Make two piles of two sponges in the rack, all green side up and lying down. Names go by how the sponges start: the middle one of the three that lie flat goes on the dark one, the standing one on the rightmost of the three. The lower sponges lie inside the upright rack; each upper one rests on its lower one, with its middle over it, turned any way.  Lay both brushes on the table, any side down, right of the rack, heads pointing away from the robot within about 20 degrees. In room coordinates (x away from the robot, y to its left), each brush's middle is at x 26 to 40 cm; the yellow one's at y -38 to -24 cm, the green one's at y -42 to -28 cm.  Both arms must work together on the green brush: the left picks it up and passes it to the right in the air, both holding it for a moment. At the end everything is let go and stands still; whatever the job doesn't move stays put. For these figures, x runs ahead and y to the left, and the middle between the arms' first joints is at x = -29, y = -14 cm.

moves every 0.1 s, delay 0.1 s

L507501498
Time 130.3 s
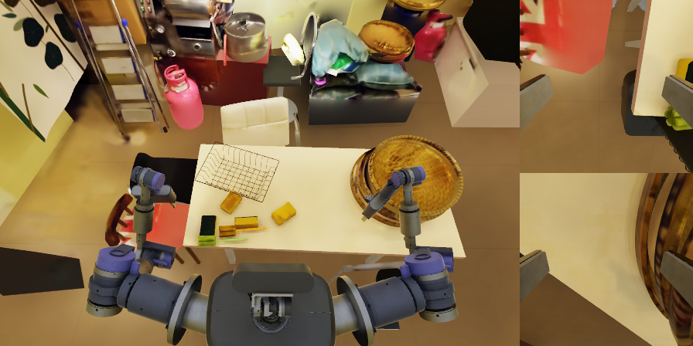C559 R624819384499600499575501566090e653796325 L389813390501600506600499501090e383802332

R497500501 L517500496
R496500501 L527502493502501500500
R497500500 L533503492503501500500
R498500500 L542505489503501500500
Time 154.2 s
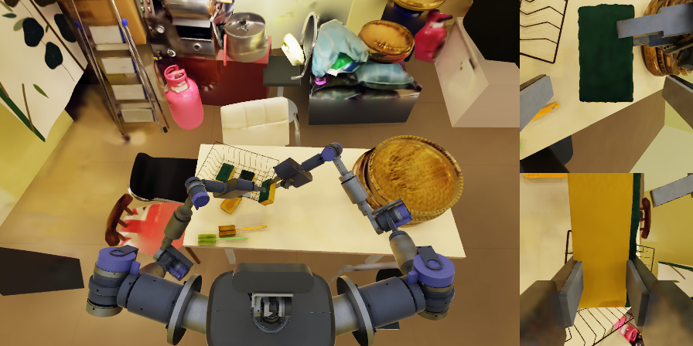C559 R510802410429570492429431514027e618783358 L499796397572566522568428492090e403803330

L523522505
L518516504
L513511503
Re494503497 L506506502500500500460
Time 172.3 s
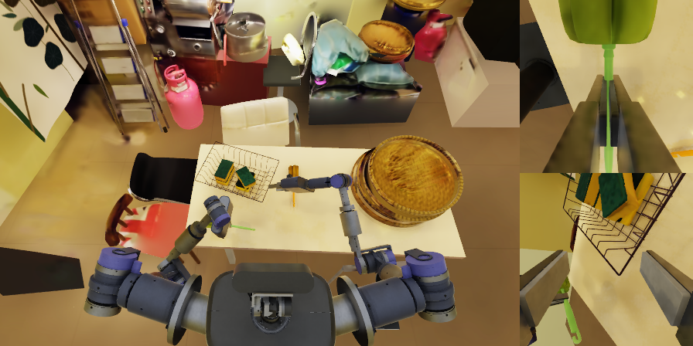C559 R518810410415550519553584515056e604806320 L468827376516598512529483594002e406805323

R532489476487503518500 L540487540512528488499
R523491484491503513500 L541487541512527488499
R516493489494502509500 L541487541512528488499
R508497494497501504500 L540487541513528488499e499489522
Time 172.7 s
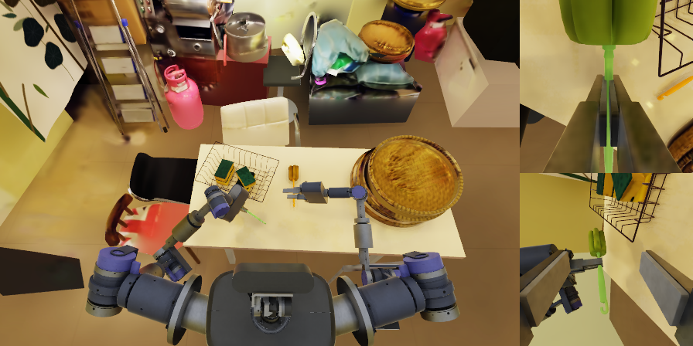C559 R529805403407534516534594500056e609810309 L487822393541590517561460568002e402801334

R501500498 L540486541513527488499e503487522
L539487538511525489499
L537488536510524490499
L530489530509520491499
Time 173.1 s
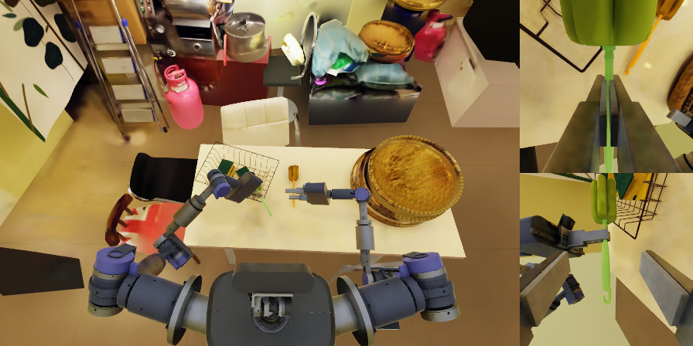C559 R530805402407533517533594499056e609810308 L504817409561579511573439531002e403795344

L524491524507516492499
L517493518505512495499
L513495513503508497499
L507497506502504498499
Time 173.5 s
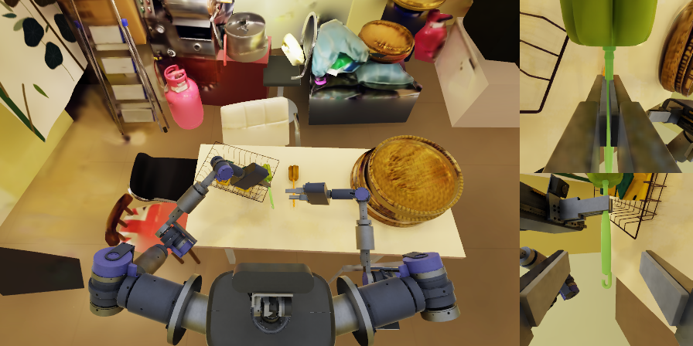C559 R530805402407533517533594499056e609810308 L511814418568573505572432511002e405789352

L502498501
hold
hold
hold
R494502502500499500484
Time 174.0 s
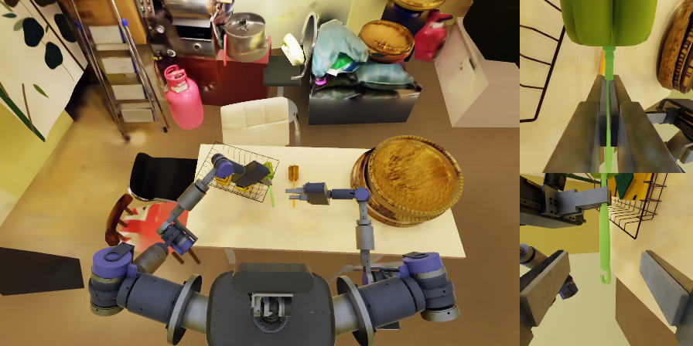C559 R530805402407533517533594499056e608810308 L512814419569572505572431510002e405788353

R486504504501499500484
R477507505501499500495
R471509506501499500500
R470509505
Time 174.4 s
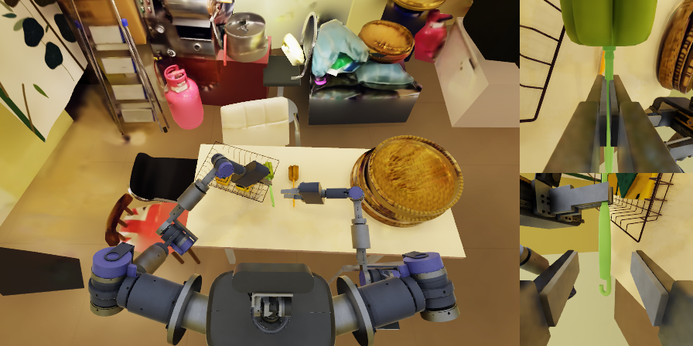C559 R521808404407533516533594501041e605809310 L512814419569572505572431510002e405788353

R470509504
R477507503
R484505502
R492503501500500500460
